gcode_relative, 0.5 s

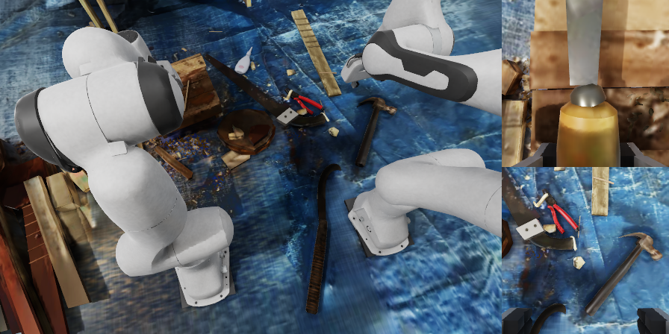R 330 -312 316, 1 -2 -100, 2 -100 2, 78. L 533 343 171, 4 0 -100, 19 -98 1, 37. Camera -132 171 970, 39 -9 -92, -25 -97 0

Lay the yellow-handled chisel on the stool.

T1 G91 G1 X0.0 Y0.0 Z0.0 A0.0 B0.0 C0.0 S77.7
T2 G91 G1 X0.1 Y-0.5 Z-1.2 A0.0 B0.0 C0.0 S27.1
